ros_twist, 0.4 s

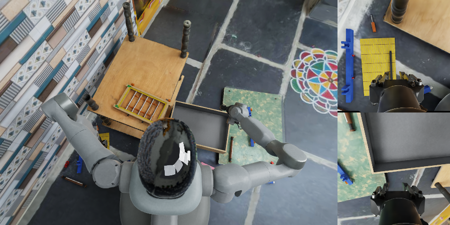R 543 -360 226, 48 6 -87, 15 98 15, 41. L 209 461 105, -1 -1 -100, 19 -98 1, 32. Camera -41 0 1533, 36 2 -93, 9 -100 2

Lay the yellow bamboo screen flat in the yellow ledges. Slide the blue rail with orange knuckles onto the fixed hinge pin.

right_twist: {linear: {x: -0.012, y: -0.109, z: -0.038}, angular: {x: -0.19, y: -0.04, z: 0.06}}
right_gripper: {position: 0.042}
left_twist: {linear: {x: -0.008, y: 0.015, z: -0.046}, angular: {x: 0.02, y: -0.01, z: 0.05}}
left_gripper: {position: 0.033}
